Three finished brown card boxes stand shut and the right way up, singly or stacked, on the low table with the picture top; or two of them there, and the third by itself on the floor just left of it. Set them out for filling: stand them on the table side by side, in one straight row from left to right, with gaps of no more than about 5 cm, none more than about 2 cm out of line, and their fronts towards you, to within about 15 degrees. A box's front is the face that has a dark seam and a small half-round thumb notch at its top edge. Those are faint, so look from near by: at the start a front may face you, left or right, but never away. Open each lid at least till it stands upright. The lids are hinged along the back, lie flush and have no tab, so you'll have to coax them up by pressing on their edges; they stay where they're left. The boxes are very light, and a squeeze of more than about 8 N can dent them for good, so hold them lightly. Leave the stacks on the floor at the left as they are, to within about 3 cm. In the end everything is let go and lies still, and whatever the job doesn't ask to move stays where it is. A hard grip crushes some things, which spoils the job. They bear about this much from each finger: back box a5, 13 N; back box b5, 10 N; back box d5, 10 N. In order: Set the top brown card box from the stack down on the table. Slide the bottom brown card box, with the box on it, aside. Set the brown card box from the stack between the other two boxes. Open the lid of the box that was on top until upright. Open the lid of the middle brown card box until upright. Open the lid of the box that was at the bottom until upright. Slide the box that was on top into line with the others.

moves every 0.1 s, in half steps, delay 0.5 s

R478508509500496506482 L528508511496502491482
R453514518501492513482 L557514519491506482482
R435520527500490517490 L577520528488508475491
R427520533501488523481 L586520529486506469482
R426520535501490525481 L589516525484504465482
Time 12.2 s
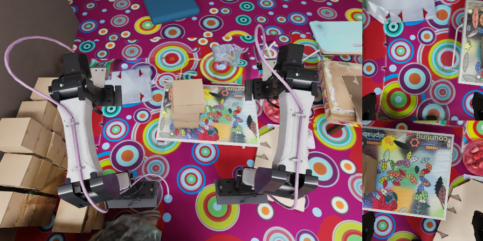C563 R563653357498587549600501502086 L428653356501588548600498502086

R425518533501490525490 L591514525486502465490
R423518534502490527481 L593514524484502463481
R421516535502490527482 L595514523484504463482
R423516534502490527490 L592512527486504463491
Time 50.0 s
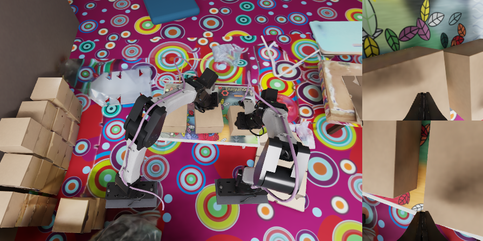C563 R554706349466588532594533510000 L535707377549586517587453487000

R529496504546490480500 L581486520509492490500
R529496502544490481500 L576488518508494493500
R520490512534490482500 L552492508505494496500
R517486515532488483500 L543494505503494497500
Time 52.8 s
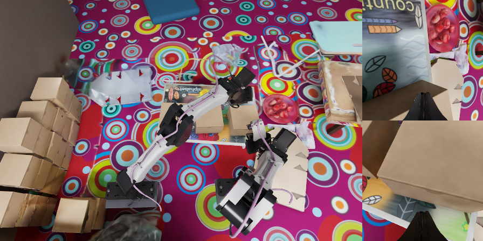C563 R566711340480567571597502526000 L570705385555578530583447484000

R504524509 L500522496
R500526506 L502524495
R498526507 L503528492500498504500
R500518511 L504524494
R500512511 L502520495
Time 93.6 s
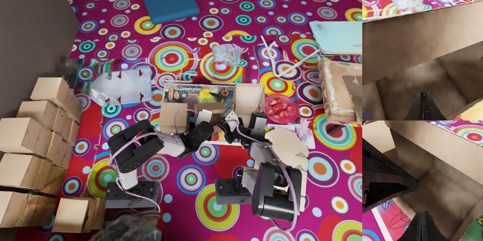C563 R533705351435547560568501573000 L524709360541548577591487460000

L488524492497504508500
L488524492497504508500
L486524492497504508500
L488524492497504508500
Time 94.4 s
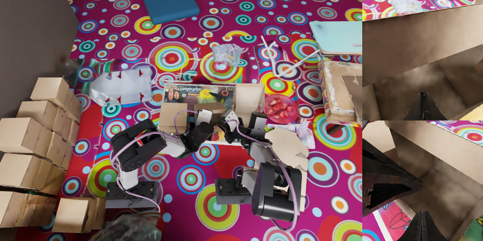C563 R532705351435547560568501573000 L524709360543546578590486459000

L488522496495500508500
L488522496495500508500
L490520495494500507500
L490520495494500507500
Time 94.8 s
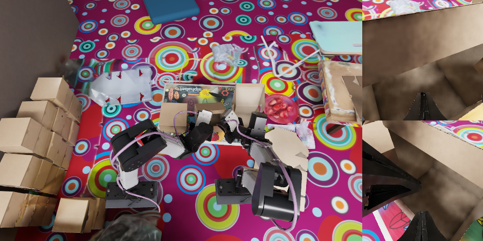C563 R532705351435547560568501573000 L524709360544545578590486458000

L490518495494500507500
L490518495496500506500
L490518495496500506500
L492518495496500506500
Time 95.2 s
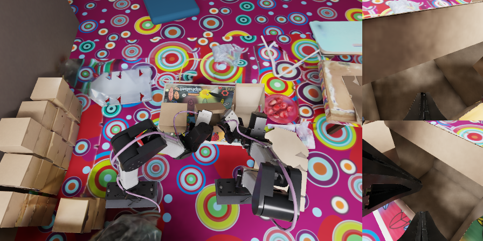C563 R532705351435547560568501573000 L524709360544545578589486457000

L490518495495498508500
L490518495495498508500
L490518495495498508500
L492518495495500508500
R498500516 L492518495495500508500
R497498531 L492518495495500508500
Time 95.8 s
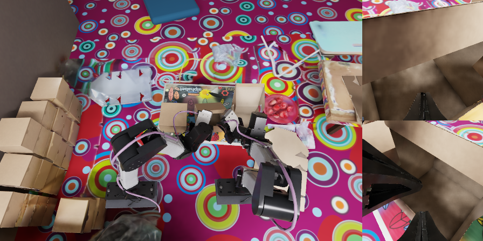C563 R532705351435547559568502573000 L524709360544545578589486457000

R494498539 L492518495495500508500
R495488549508502499500 L492518495495500508500
R498472546513504499500 L492518495495498508500
R501462542513506499500 L490518495495498508500
R506448543512506498500 L490518495495498508500
R507442546512506498500 L492518495495500508500
R508430555510508498500 L492518495495500508500
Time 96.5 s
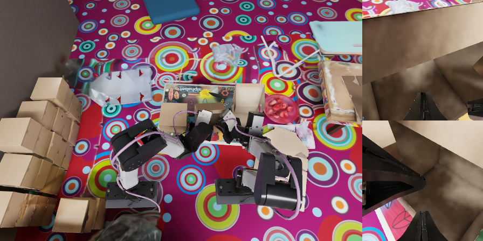C563 R530709353433550555566506575000 L524709360544545578589486457000

R510428558506508498500 L492518495495500508500
R508428565502516499500 L492518495495500508500
R509430572500522500500 L492518495495500508500
R507444572498528501500 L492518495495498508500
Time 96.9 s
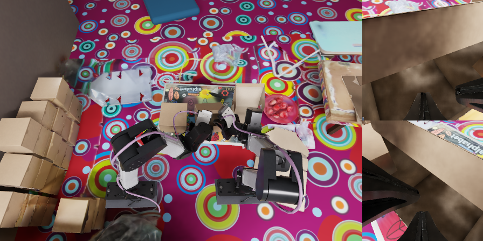C563 R530703358434548558567503574000 L524709360544545578589486457000

R508454576496532501500 L490518495495498508500
R508460583498536501500 L492518495495500508500
R509460589501538502500 L492518495495500508500
R511462594504538500500 L492518495495500508500
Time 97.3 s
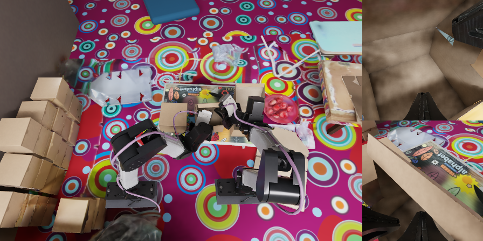C563 R530694366436546561569500572000 L524709360544545578589486457000

R513464600509540501500 L492518495495498508500
R507474596511540500500 L492518495495498508500
R501482590513538501500 L492518495495500508500
R505480567513530501500 L492516495494500507500
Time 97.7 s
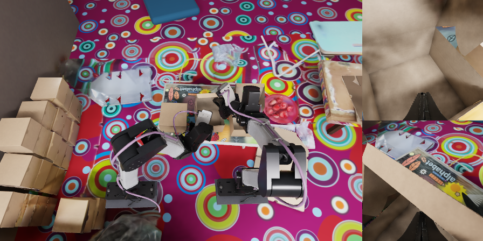C563 R528690377444550567578504562000 L524709360544545578589486457000

R513470551516524502500 L492514495494500507500
R521462520516518502500 L492506497495500508500
R522464496513514501500 L490500497495498508500
R527466466511510500500 L490488502496498506500
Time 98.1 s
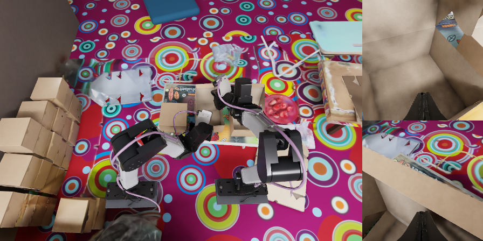C563 R527692386453552572585504552000 L524709360544545578589486457000

R534464444511508500500 L490476506498498505500
R543462434509506501500 L493466509
R550466429506506500500 L498454511
R544474438 L502448512
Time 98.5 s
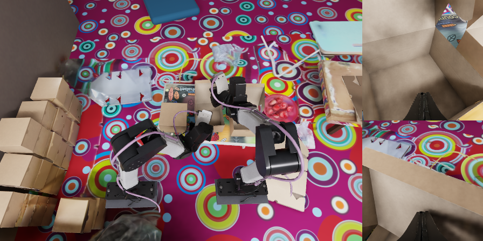C563 R527692387458550576589504546000 L524709360544546577589487457000

R543468440 L508434516504500494500
R544464442 L512420519507500491500
R541464450 L516414519510500487500
R535454457 L520396518513500484500
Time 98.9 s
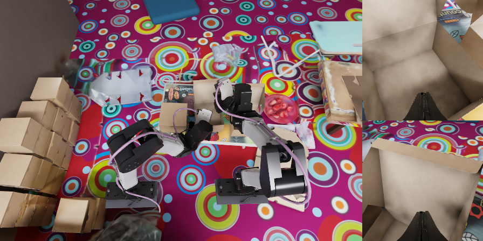C563 R533686377460547579590503544000 L522709360541552575590490458000

R530444462 L521378515517500478500
R524430467 L508366505518500476500
R512422470506496498500 L502354499523498470500
R501446476504494499500 L510364505524498467500
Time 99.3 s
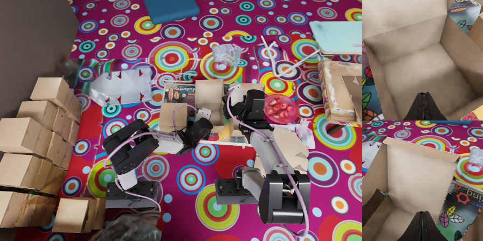C563 R540682368462547580591502542000 L520710360537559572591494458000

R501470487 L520388512522498468500
R504484494 L529406519521498470500
R504484499 L534410521523498470500
R506478504506502498500 L537406522524498467500
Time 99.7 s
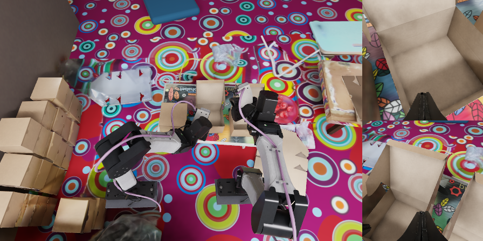C563 R544674364461547579590503542000 L516705357535562571591497458000

R507476506507502497500 L539402523524498467500
R507476506507502497500 L538404526524498467500
R506482504506502498500 L535412525522498468500
R503490503 L532430522518498474500
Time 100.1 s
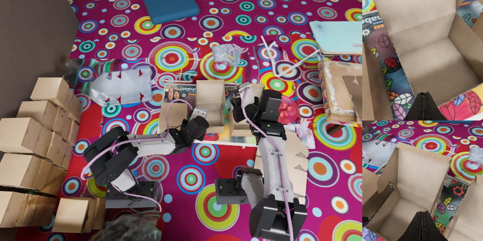C563 R543673361459549577589504544000 L514703356534562570591497458000

R503494501 L524454517514500480500
L517470511509500486500
L511482506505500492500
L505492502
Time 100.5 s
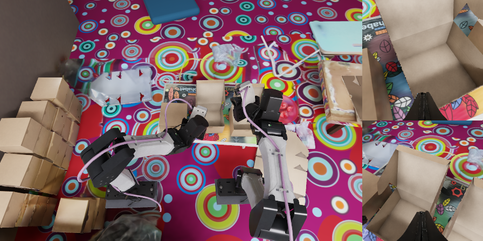C563 R543671362460547578590503544000 L515696357538556574591493458000

hold
hold
hold
hold
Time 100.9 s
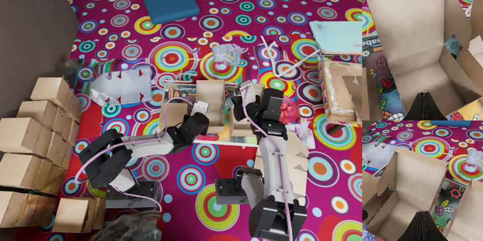C563 R543670362460547579590502544000 L518691359541549577590489458000

R476516494497504499500 L489508511491502499500
R450532487496506500500 L479512523483502496500
R433546483493508498500 L471516531477504496500
R435562482489514500500 L466522533473504496500
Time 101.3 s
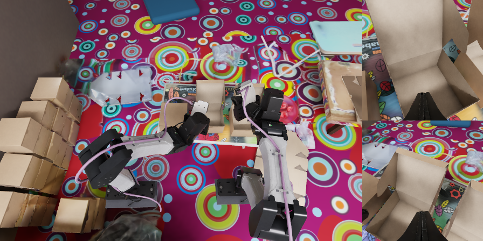C563 R543670362460547579590502544000 L518691359541549577590489458000

R444564489487522501500 L469526525468508495500
R450560492490526502500 L471530520467510493500
R450558494492528501500 L471532520466510494500
R454556497492530501500 L472538517464512495500
R452556497492528501500 L474540516464512497500
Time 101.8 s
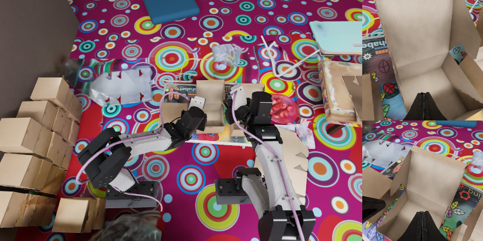C563 R531675358459550577589501546000 L513691366542553574590483461000

R454556497492530501500 L473550515463512497500
R450558494494530500500 L472556511461512498500
R450552494496528501500 L472554511461514498500
R450552494496528501500 L470550512461514498500
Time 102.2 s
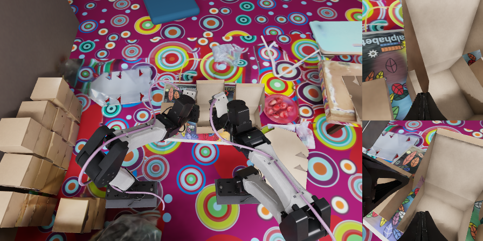C563 R519683354463554575590502543000 L507691373545558567589473463000

R450550494497528503500 L470550512460514496500
R445544491497526503500 L471550509460514496500
R440536493498526507500 L472552506460514496500
R434528496501524508500 L472552505460514496500
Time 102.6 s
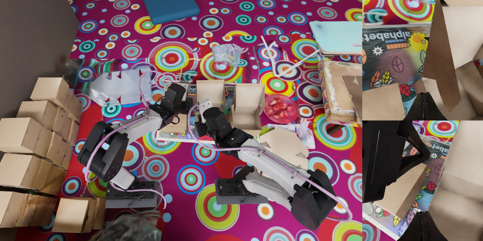C563 R509691352468560574592501539000 L503694378548564560588466466000

R440528495501524508500 L473548502460514496500
R461520498502520506500 L482544492466512496500
R470518499502518506500 L486542486468512495500
R475518497501516504500 L488542481471510496500
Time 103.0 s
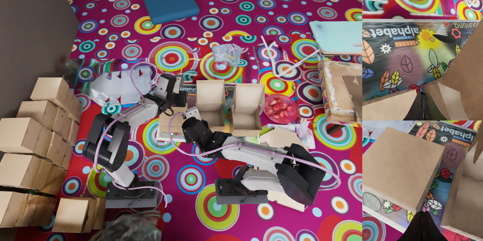C563 R497701348476565572595500531000 L497697386551570549586459470000

R473522496501514502500 L487540488471510496500
R476522494500512500500 L485538489473508498500
R485518495502510499500 L489536487475508497500
R492518495501510497500 L491534482478506498500
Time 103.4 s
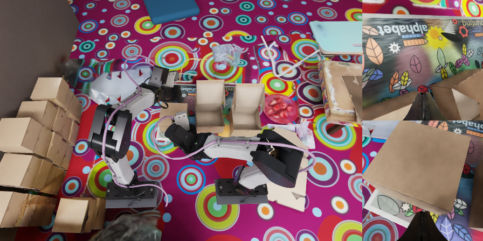C563 R490705347479566572597502526000 L493699389553574542585454472000

R495518493500508496500 L491534482480506497500
R493520494500508496500 L492534484480506497500
R495520491500506494500 L490534487480506497500
R499522492500506494500 L491532488480506497500
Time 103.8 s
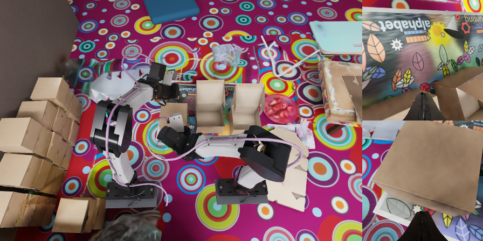C563 R484707347481566572597504523000 L491700391555575536584452474000

R503518492500506494500 L493532483481506496500
R509516495502506493500 L496530480483506496500
R510514494502506493500 L498530477484506498500
R511514496502504493500 L498530479484504498500
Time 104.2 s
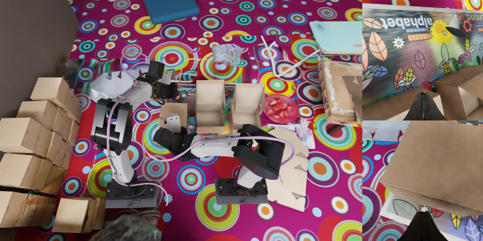C563 R481708346481566572598505521000 L490701392555576533583450475000

R511514496502504493500 L498530479484504498500
R511514496502504493500 L498526484487504499500
R511514496502504493500 L498516488491502499500
R509510496500502494500 L500506494
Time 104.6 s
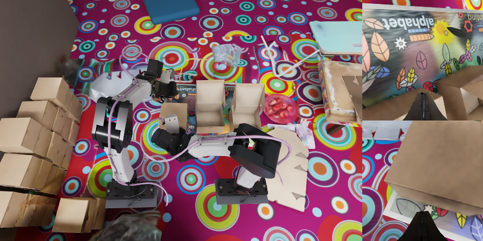C563 R481708346481567572598505520000 L490701392556576532583450475000

R508506499
R506504498
R502502499
hold
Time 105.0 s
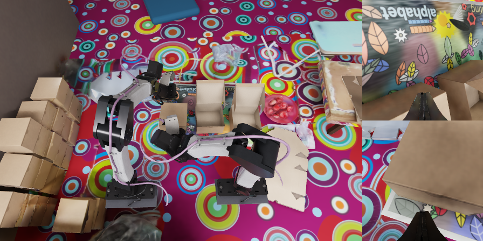C563 R481709346483566573598504519000 L489705390557578526582448477000

hold
R497514503 L500508500
R497524508 L500518500501500504500
R495536510501502502500 L500528500500498506500
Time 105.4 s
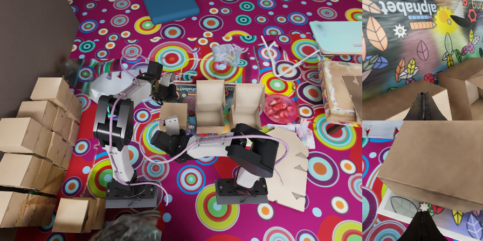C563 R482710346485567573598502518000 L490705390557578526582447477000

R497538514 L501540497501498508500
R499528515 L498542494501498508500
R501514519 L496538491501498508500
R500500522502500506500 L499530492502498506500
R498498522 L502526493502498506500
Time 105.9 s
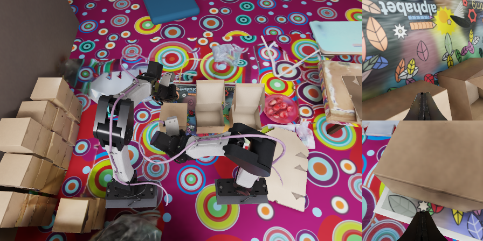C563 R482714346486568572598500518000 L489706390557578526582448477000

R499496520 L502520495
R498492518 L501514497
R497486514 L501512497
R492480514 L500514496
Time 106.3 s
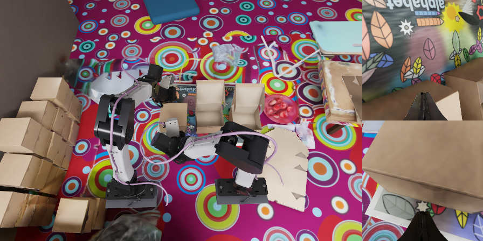C563 R482716348487567573599501517000 L489710389555579526583449478000

R492474512500496504500 L500514496
R490468513500496504500 L500514496
R491462510500496506500 L501510497
R489458511500496506500 L500508496
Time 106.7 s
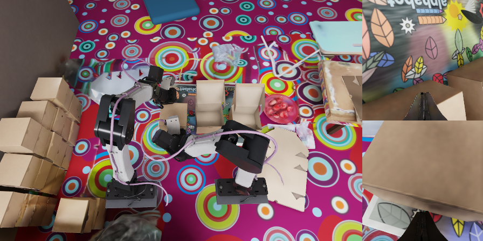C563 R483716350488567574599500516000 L489710389555579526583450478000

R491456510503496507500 L500506496
R491456510505496507500 L500506494
R494450511507496506500 L500504494
R494444513509496507500 L500504494
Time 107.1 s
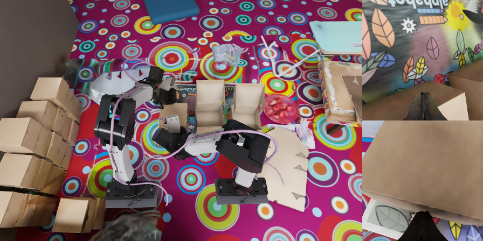C563 R483715351488567574599499516000 L489711389554580527584451477000

R494434517514498508500 L500504494
R494430524516498507500 L500504494
R495426530518500508500 L500504494
R494424534518500508500 L500504494
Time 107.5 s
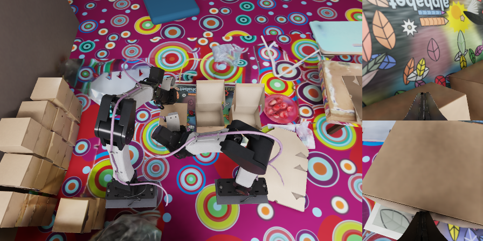C563 R483711351487565574599500517000 L489712389554580528584451478000

R494422541521500509500 L499504492
R496422545521502509500 L499504492
R499424548521502511500 L499504492
R501426551521502511500 L499504492
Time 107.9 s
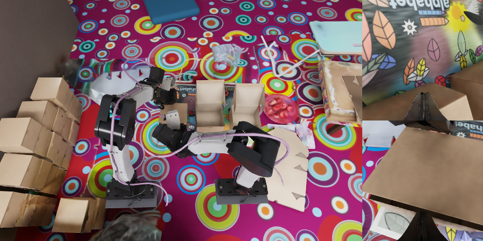C563 R483705352485562577598500519000 L489712389553580529585451478000

R497436537517502511500 L499502498
R496446529512502508500 L500498506
R498456522507502508500 L502488516
R498460518507502508500 L503478529497502497500
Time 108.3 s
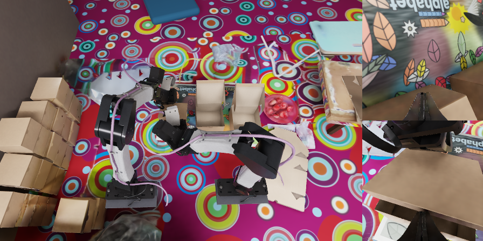C563 R483699356484558580598500519000 L489711390553580529585452477000

R497460514507502508500 L503462535499504492500
R497462510507502508500 L502452538502504489500
R497462508507500508500 L504446539508504488500
R497462503505500507500 L498444539513504489500
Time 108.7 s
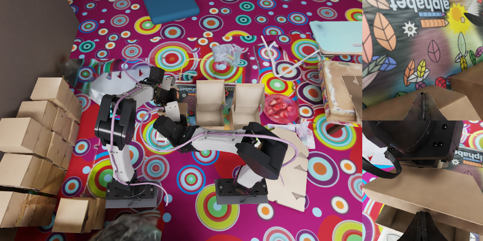C563 R483696358484556582598500519000 L489712390553581527585452479000

R496460501505500507500 L497448536513504490500
R496460501505500507500 L496450534513504490500
R496462501505500509500 L497450536515504490500
R496464500505500509500 L497454537518504491500
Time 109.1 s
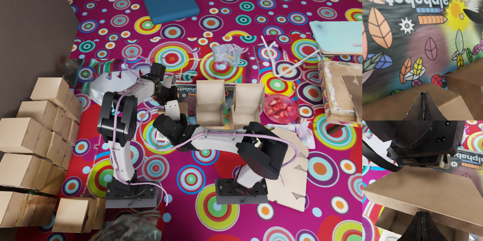C563 R483695359485555582598500518000 L490709391555581521583448481000

R493462494505500509500 L495452536518504491500
R493458488505500509500 L493446537518504491500
R495458491504500509500 L495448536518504491500
R495460498504500509500 L497452537521502492500
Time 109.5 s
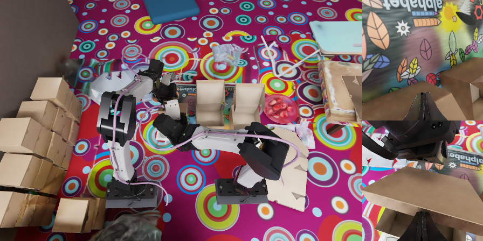C563 R483693359485555582598499518000 L489706391557580520582446481000

R494468502504502509500 L499460535519502493500
R494472502503500507500 L499460535519502493500
R494474502503500507500 L499460535519502495500
R494474502503500507500 L499460535519502495500
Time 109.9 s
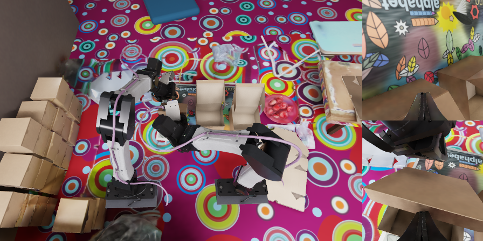C563 R483692357485555582598499519000 L489705391558579519581445481000

R494476502503500507500 L500464532519502495500
R496482501502500506500 L501472525516502496500
R496492501 L502480516512502498500
L502484510508500499500
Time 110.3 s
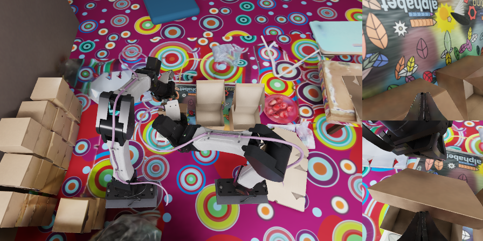C563 R483691357485555582598499518000 L489704391559578519580444481000

L502488506
L501490502
L500492500
L500492500
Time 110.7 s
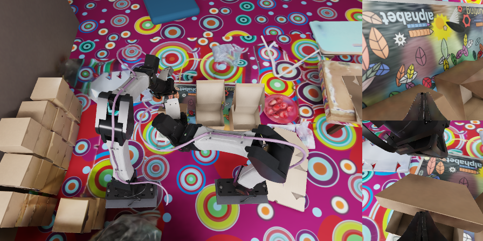C563 R482688357484553583598502518000 L488701395561576523579444476000

L499496498
hold
hold
hold
